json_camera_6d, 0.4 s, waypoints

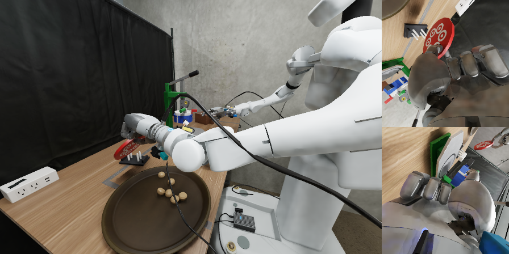R 121 -76 951, -69 40 -61, 65 -2 -76, 66, tips -28 -119 246, -26 -201 247, -3 -140 142, 17 -141 135, 35 -148 125. L -208 42 491, -67 57 48, -66 -75 -3, 7, tips -54 157 218, -55 173 221, -30 149 127, -9 151 124, 10 157 116. Camera 407, -1 -94 -34
{"right": {"position": [0.121, -0.076, 0.951], "rotation": [0.312, 0.918, 0.244, 0.652, -0.020, -0.758], "gripper": 0.066, "thumb": [-0.028, -0.119, 0.246], "index": [-0.026, -0.201, 0.247], "middle": [-0.003, -0.140, 0.142], "ring": [0.017, -0.141, 0.135], "little": [0.035, -0.148, 0.125]}, "left": {"position": [-0.208, 0.042, 0.491], "rotation": [-0.339, 0.336, -0.879, -0.659, -0.751, -0.033], "gripper": 0.007, "thumb": [-0.054, 0.157, 0.218], "index": [-0.055, 0.173, 0.221], "middle": [-0.030, 0.149, 0.127], "ring": [-0.009, 0.151, 0.124], "little": [0.010, 0.157, 0.116]}}

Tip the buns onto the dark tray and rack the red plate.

{"right": {"position": [0.121, -0.076, 0.951], "rotation": [0.311, 0.919, 0.245, 0.653, -0.019, -0.757], "gripper": 0.067, "thumb": [-0.028, -0.119, 0.246], "index": [-0.026, -0.201, 0.247], "middle": [-0.003, -0.140, 0.142], "ring": [0.017, -0.141, 0.135], "little": [0.035, -0.148, 0.125]}, "left": {"position": [-0.219, 0.032, 0.520], "rotation": [-0.435, 0.051, -0.899, -0.490, -0.851, 0.188], "gripper": 0.000, "thumb": [-0.054, 0.157, 0.218], "index": [-0.055, 0.173, 0.221], "middle": [-0.030, 0.149, 0.127], "ring": [-0.009, 0.151, 0.124], "little": [0.010, 0.157, 0.116]}}
